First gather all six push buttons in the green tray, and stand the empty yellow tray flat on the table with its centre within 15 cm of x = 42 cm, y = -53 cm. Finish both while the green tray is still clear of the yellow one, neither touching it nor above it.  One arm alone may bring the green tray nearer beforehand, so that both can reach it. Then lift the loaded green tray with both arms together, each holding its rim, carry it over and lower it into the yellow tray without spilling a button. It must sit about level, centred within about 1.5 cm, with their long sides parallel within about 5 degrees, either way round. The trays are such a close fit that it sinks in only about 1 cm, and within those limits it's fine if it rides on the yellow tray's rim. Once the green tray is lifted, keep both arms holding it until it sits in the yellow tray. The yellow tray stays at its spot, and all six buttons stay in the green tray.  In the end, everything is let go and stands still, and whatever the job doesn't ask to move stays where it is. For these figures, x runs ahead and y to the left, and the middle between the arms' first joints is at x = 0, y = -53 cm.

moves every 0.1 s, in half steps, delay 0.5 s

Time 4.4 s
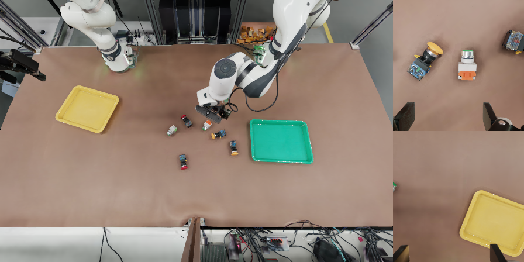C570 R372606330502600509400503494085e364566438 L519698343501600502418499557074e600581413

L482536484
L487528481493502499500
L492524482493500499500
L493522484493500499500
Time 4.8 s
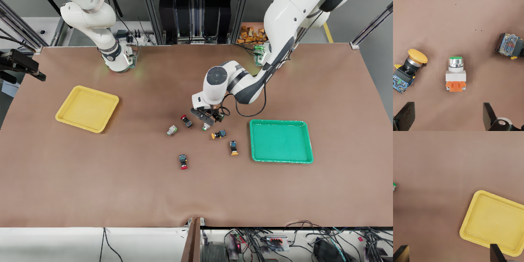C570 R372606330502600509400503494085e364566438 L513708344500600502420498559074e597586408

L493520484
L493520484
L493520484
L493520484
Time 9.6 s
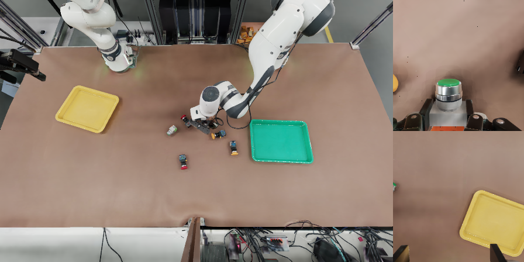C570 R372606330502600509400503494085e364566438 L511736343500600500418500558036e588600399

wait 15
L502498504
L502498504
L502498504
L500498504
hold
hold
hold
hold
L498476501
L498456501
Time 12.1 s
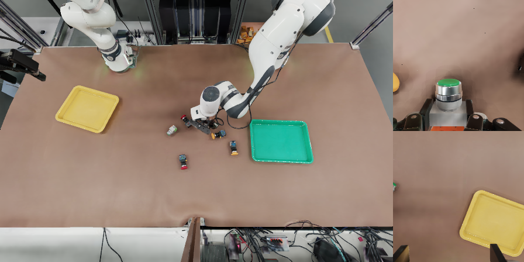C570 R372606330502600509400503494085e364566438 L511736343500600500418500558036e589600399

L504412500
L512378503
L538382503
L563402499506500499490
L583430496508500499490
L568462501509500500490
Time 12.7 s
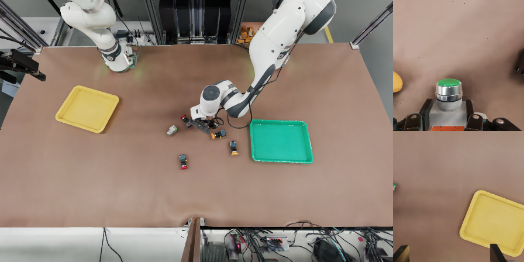C570 R372606330502600509400503494085e364566438 L511733342500600499418500558036e589598400

L570484500509502500490
L572496499510502502490
L578500494510502502490
L560500493508502503490
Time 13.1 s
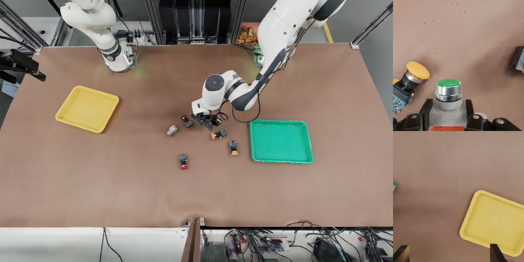C570 R372606330502600509400503494085e364566438 L515717339500600496418503557036e594590405

L562496488507502506490
L564494487505502507490
L572494484505504507490
L558494488502502505490
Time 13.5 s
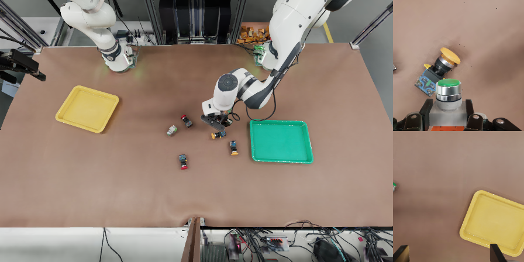C570 R372606330502600509400503494085e364566438 L527714337502600497418503557036e600585408

L562494486502502505490
L565494484502502505490
L575494482502502505490
L561494484502502505490
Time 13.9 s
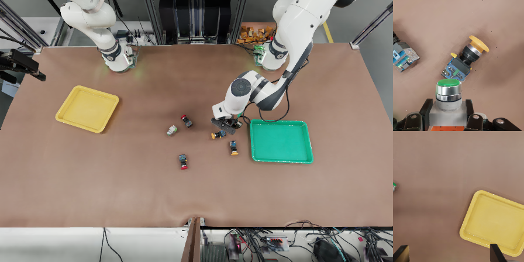C570 R372606330502600509400503494085e364566438 L539714334503600499418503557036e605583408

L564494482502502505490
L565494480502502505490
L573494477502504505490
L559494480502502505490
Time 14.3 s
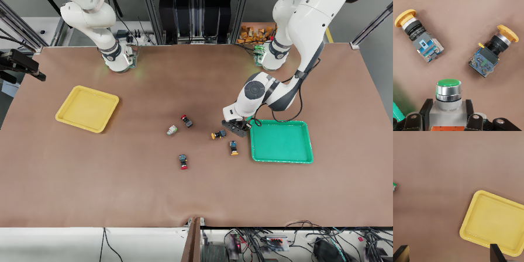C570 R372606330502600509400503494085e364566438 L550714331503600499418503557036e609581409

L563494479502502505490
L565494478502502505490
L573494477502502505490
L558496479502502505490
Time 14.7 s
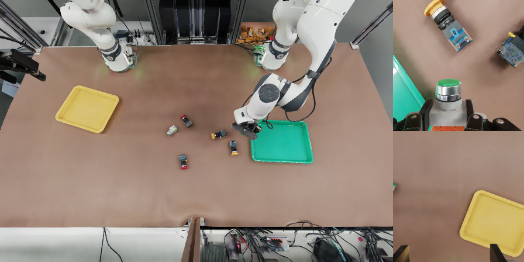C570 R372606330502600509400503494085e364566438 L564714327503600499418503557036e614579409

L562496477501502506490
L564496476501504506490
L572496475501504506490
L558494479502502505490
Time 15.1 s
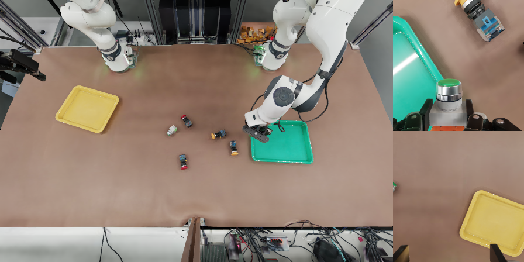C570 R372606330502600509400503494085e364566438 L574714324503600500418503557036e617578409

L562494477502502505490
L563494474501502506490
L572494470501502506490
L559494474501502506490
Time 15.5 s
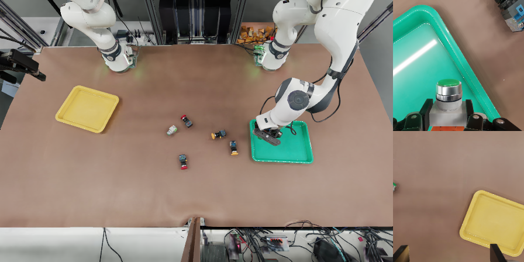C570 R372606330502600509400503494085e364566438 L585714320503600500418502557036e620578409

L560496472501502506490
L562496468501504506490
L569496463501504506490
L556494464501502506490
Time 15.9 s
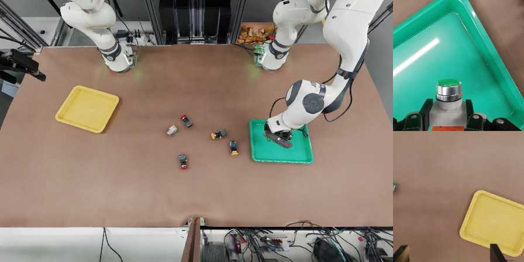C570 R372606330502600509400503494085e364566438 L597714317503600500418502557036e624578409

L559496461501502506490
L560498458502502505490
L569500454502502505490
L555504461503502507490
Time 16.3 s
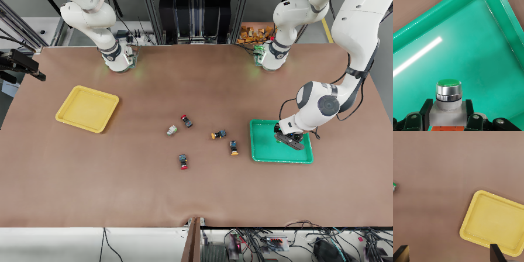C570 R372606330502600509400503494085e364566438 L609714315503600500418502557036e627578409

L557522460505502507490
L557538460506504508490
L562552457506504508490
L546546460506504508490
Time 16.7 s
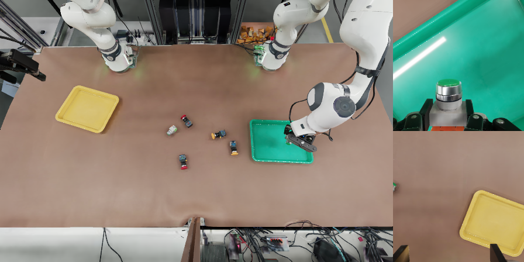C570 R372606330502600509400503494085e364566438 L621712312503600498418504557036e630578409

L528562464505502507490
L507570466503502507490
L497574469502504505490
L495572469501504506490
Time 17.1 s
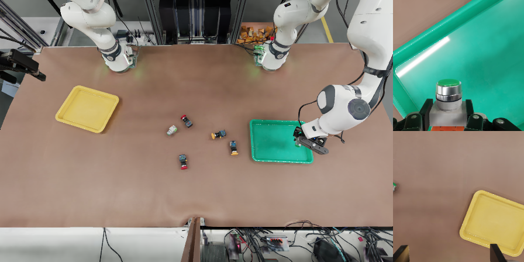C570 R372606330502600509400503494085e364566438 L632713309503600498418504557036e634580408

L500564470
L500546471
L500538471
L499532472
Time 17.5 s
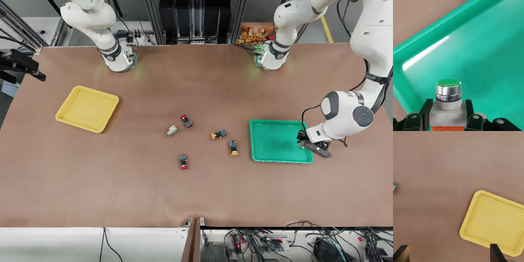C570 R372606330502600509400503494085e364566438 L638720308502600500417502556036e637584403

L499532472
L498534475
L498536475
L498538475
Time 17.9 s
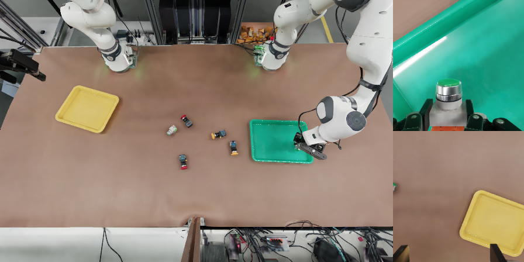C570 R372606330502600509400503494085e364566438 L638728307501600500417500556036e638588399

L499536474
L499530474
L499524474
L499518474
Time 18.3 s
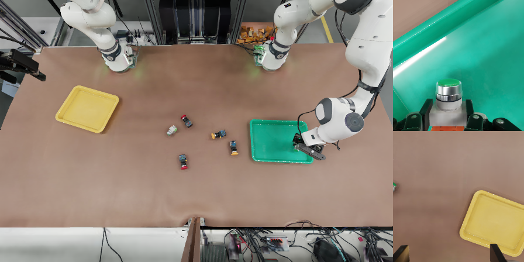C570 R372606330502600509400503494085e364566438 L638730307500600500417500556036e638589398

L499516474
L498514477
L500512485
L501508493
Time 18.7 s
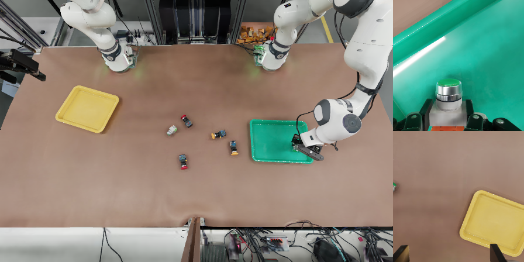C570 R372606330502600509400503494085e364566438 L637733307500600500417500556036e638590396

hold
hold
L502500504
L502500504
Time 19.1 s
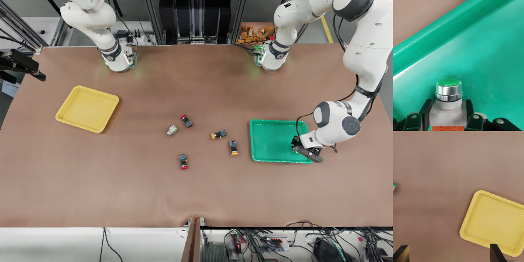C570 R372606330502600509400503494085e364566438 L637734304500600500418500557036e638592395

L502500504
L502500504
L502500504
L502500504
L502500504
L502500504
L502500504
L502500504
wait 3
L501500502500500500518
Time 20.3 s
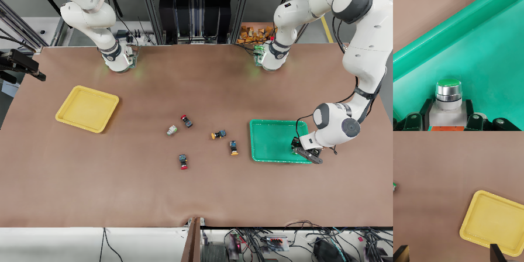C570 R372606330502600509400503494085e364566438 L637735304500600500418500558036e639593394

L501500502500500500518
L501500502500500500518
L501500502500500500512
hold
L497496497
L497496497
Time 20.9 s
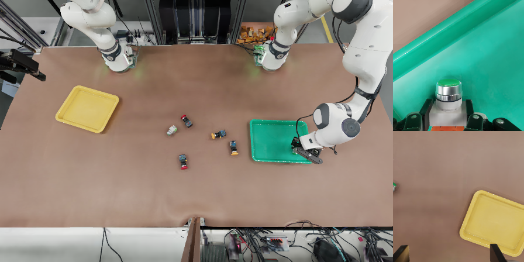C570 R372606330502600509400503494085e364566438 L637735304500600500418500558039e639593394

L497496497
L497496497
L497496497
L497496497
L497474497
L497454497
L497420499500496500500
L495390504500490500500
L473366508500482500500
L449352514499472503500
L419386520500470504505
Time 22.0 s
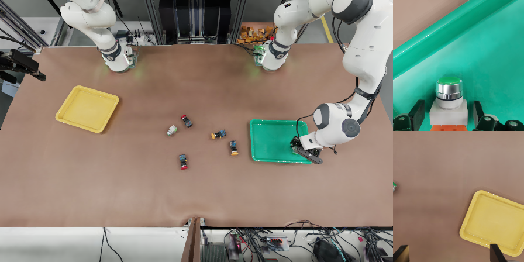C570 R372606330502600509400503494085e364566438 L638735304500600500418500558054e638593394

L398424526501472506505
L387462530501474506505
L408488530502478505500
L410498529502478505500
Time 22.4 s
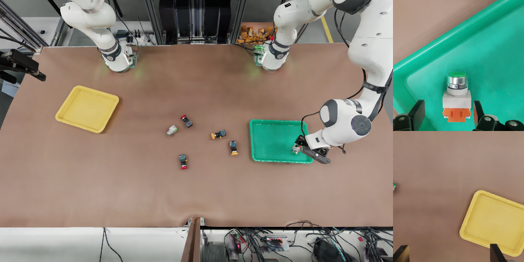C570 R372606330502600509400503494085e364566438 L638722302502600500417502555054e637588399

L410498529501478506500
L402496526501476506500
L416494524501480506500
L414492523501478506500
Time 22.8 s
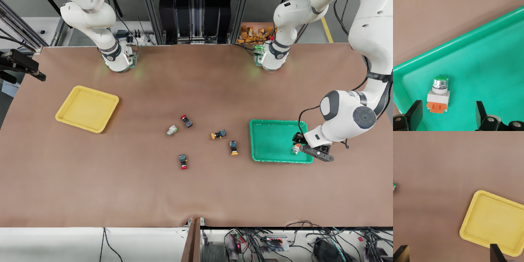C570 R372606330502600509400503494085e364566438 L626709302503600499411503546059e632582404

L409492523501478506500
L400494522501476506500
L415494520500480504500
L412494519500478504506
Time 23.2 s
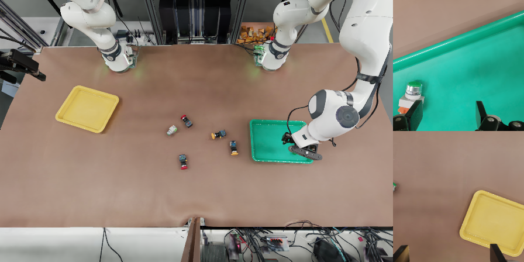C570 R372606330502600509400503494085e364566438 L614710304503600500408502539059e628582404

L410494518500478504506
L404494516500476504506
L420494511500480504500
L414496509500480504500
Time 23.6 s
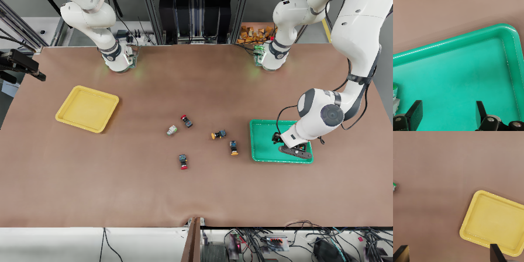C570 R372606330502600509400503494085e364566438 L602710305502600500405502532059e624582404

L411496506502478504500
L402498506502476504500
L417502504502480504500
L414504503502480504500
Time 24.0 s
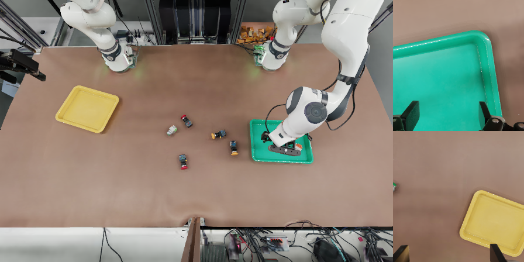C570 R372606330502600509400503494085e364566438 L590710308502600500403502524065e620582405

L412504504502480504500
L403504503503478503500
L418504503503482503500
L416512502503480501506
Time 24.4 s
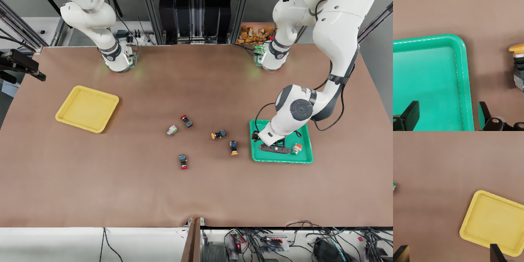C570 R372606330502600509400503494085e364566438 L578709309502600499401502516065e616582405

L419518501501480502506
L421522500501480502506
L430522500501484502500
L450518496500486500500
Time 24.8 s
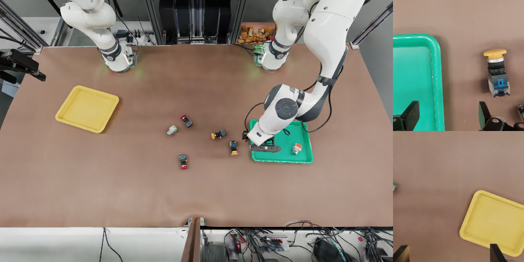C570 R372606330502600509400503494085e364566438 L566709310501600499400501508065e612584404

L469522494500490500500
L482524493500492500500
L488528492500494500500
L490526491
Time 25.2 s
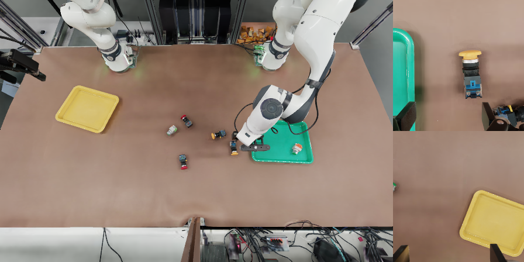C570 R372606330502600509400503494085e364566438 L554710312500600500400500501071e608586402

L487526490
L485524491
L484522489497496499500
L484522489496496500500
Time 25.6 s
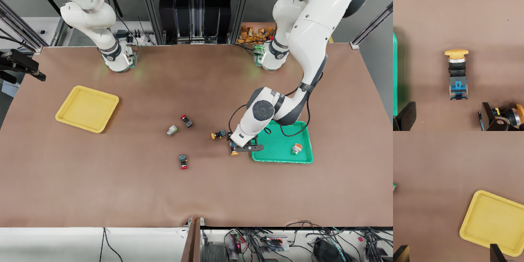C570 R372606330502600509400503494085e364566438 L550713312500600501400500498071e605589400

L484516489496494500500
L486512489496494500500
L488506488496494500500
L490504487496496500500
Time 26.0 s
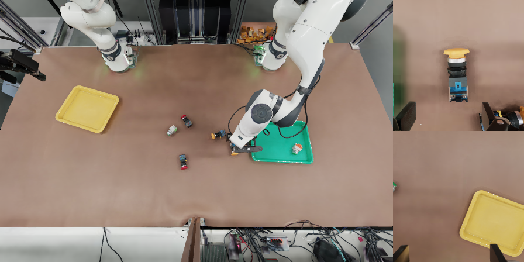C570 R372606330502600509400503494085e364566438 L550717313500600502400500498071e605591399

L491504489496496502500
L491504491496496502500
L491504491
L491504491
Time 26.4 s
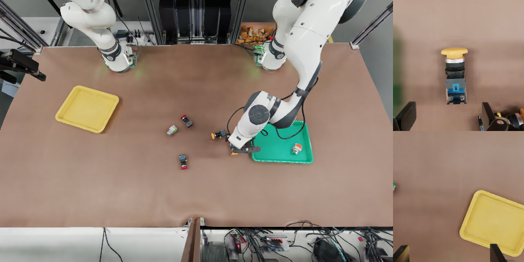C570 R372606330502600509400503494085e364566438 L549719313501600502400501498071e604592398

L491504491
L491504491
L491504491
L492506492
L493504494
L495504498
L496502500
L497500499
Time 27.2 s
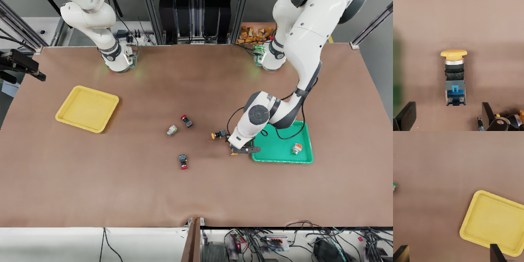C570 R372606330502600509400503494085e364566438 L549719312500600502400501497071e604592398

hold
hold
L497514497498494501500
L496530495498490501500
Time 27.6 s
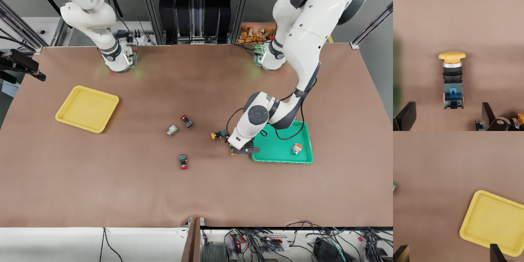C570 R372606330502600509400503494085e364566438 L548719311500600501400500496071e603593398

L496546495500490500500
L497556497500494500500
L497544497
L496540495
L498532496
L498528496
L498522496
